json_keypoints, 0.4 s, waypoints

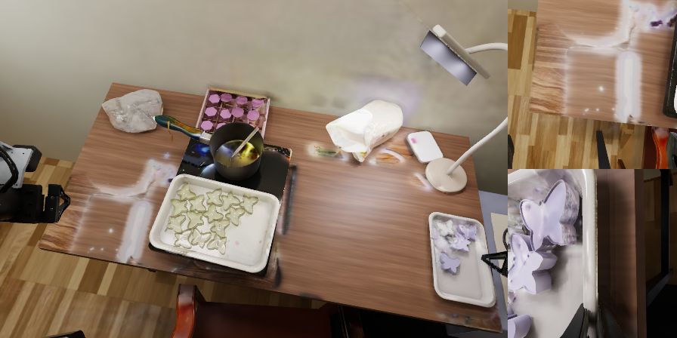R 289 -600 23, 48 43 -76, -11 -83 -54, 9. L 269 446 301, 46 1 -89, 1 -100 0, 98. Camera 16 32 913, 50 1 -87, 5 -100 2
{"right": {"points": [231.3, -651.5, 114.0, 290.7, -587.6, 30.3, 287.6, -611.5, 14.8]}, "left": {"points": [213.0, 445.5, 407.7, 269.1, 387.1, 301.2, 268.5, 505.3, 301.6]}}

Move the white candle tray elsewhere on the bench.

{"right": {"points": [228.3, -648.0, 110.8, 286.4, -584.5, 26.2, 283.4, -605.1, 12.4]}, "left": {"points": [213.0, 445.5, 407.8, 269.1, 387.1, 301.3, 268.5, 505.3, 301.8]}}
